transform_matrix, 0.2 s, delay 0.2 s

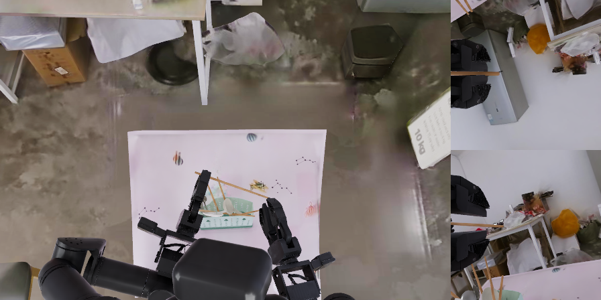R 334 -112 330, 96 26 -10, -18 31 -93, 23. L 406 64 375, 96 -28 5, -13 -25 96, 5. Camera 0 -6 1359, 44 1 -90, 0 -100 -1
right matrix: 0.215 -0.184 0.959 0.334 -0.914 0.309 0.264 -0.112 -0.345 -0.933 -0.101 0.330; gripper: 0.023
left matrix: 0.255 -0.129 0.958 0.406 0.926 -0.253 -0.281 0.064 0.279 0.959 0.054 0.375; gripper: 0.005

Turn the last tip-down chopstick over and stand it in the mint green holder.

right matrix: 0.201 -0.173 0.964 0.340 -0.914 0.320 0.248 -0.110 -0.352 -0.931 -0.094 0.330; gripper: 0.024
left matrix: 0.257 -0.127 0.958 0.406 0.926 -0.251 -0.281 0.064 0.276 0.960 0.053 0.375; gripper: 0.000
